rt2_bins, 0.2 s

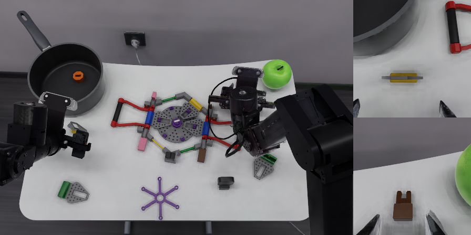R 490 -204 24, 86 -11 -50, -12 -99 1, 41. L 333 236 77, 55 -16 -82, -27 -96 0, 71. Camera 19 -13 841, 42 -2 -91, 0 -100 2

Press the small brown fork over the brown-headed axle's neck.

0 131 128 124 128 128 128 139 128 128 128 128 128 128 46
